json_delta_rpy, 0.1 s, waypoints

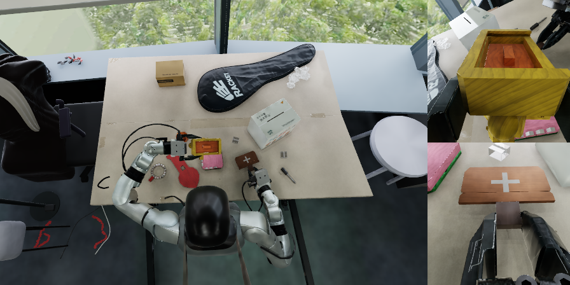R 216 -188 43, 85 29 -44, 33 -95 -1, 22. L 284 29 202, 8 -95 -29, -93 4 -37, 62. Camera 3 -15 1039, 33 -2 -94, -6 -100 0

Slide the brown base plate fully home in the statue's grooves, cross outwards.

{"right": {"position": {"x": -0.9, "y": 2.1, "z": 16.2}, "rotation": {"roll": 0.5, "pitch": -0.4, "yaw": 0.3}, "grip": 0.00}, "left": {"position": {"x": 0.1, "y": 0.1, "z": -0.2}, "rotation": {"roll": 0.1, "pitch": 0.2, "yaw": 0.1}, "grip": 0.26}}
